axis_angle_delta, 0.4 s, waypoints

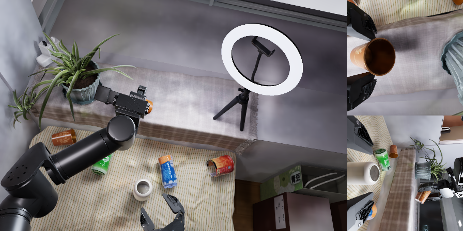R 343 -25 137, 76 65 -9, 65 -76 0, 82. L 668 80 246, 50 -3 -86, 85 -14 50, 65. Camera 167 24 1144, 47 -8 -88, 11 -98 15

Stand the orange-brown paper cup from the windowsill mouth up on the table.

right position: 0.0 0.0 0.0; gripper: 8.2
left position: -7.3 0.2 -0.1; rotation: 0.86 -0.26 -0.45 25.0; gripper: 6.3
